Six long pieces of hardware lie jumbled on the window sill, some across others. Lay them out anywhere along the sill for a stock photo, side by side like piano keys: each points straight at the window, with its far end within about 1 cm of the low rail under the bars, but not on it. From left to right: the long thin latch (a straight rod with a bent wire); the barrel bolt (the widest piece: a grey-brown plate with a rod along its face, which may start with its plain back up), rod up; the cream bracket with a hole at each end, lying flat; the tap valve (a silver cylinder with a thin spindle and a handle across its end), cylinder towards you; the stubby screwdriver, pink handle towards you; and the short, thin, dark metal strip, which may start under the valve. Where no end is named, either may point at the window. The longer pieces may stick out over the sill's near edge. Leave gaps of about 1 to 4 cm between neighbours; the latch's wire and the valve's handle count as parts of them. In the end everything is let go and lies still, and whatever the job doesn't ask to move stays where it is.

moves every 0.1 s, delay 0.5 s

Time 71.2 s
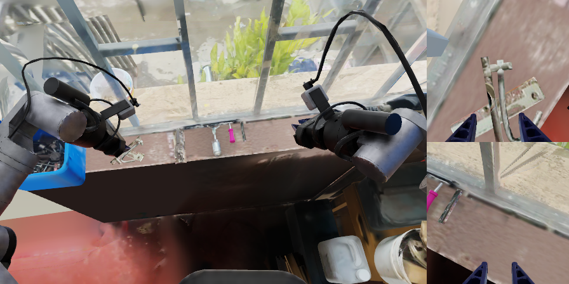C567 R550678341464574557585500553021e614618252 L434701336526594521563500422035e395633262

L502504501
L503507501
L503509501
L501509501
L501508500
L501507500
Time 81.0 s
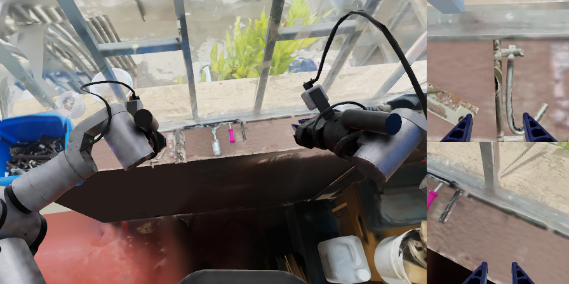C567 R550678341464574557585500553021e614618252 L450702334491593534598502519042e407637271

L493499500502484504500
L493501500503483504500
L493501501503483504500
L497501500501491502500e507489505
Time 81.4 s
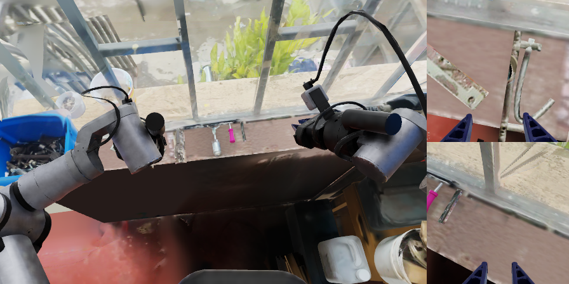C567 R550678341464574557585500553021e614618252 L449701331482593532592505538042e409636273

L496500501502492502500e505485504
L493499502504489504500
L496500501503490503500
L496500501503491503500
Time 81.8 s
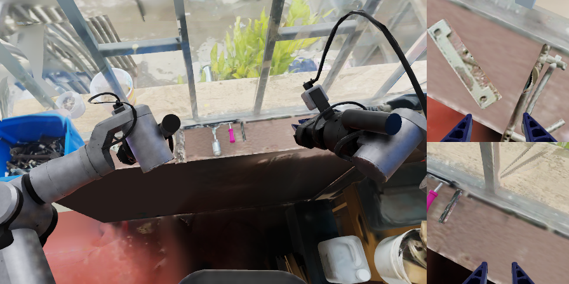C567 R550678341464574557585500553021e614618252 L446701331469590529579508560042e413634276

L495500501503490503500e508489504
L497501500503491502500e508486504
L496499502503493502500
L497500500503494502500
